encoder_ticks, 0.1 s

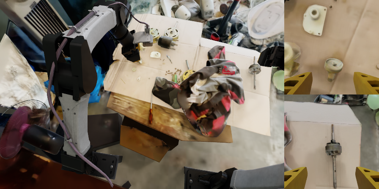R joints -24 105 80 -32 -8 -14, 438 -392 146, 57 -8 -82, -13 -99 1, 57. L joints -6 137 119 -66 21 71, 481 116 70, 6 -36 -93, -98 -20 1, 49. Camera 69 -10 618, 36 13 -92, 15 -99 -8
1778,3238,2957,1688,1953,1894,57,1975,3605,3404,1297,2290,2852,49

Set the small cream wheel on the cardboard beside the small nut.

1778,3238,2957,1688,1953,1894,59,1968,3603,3339,1365,2284,2821,54
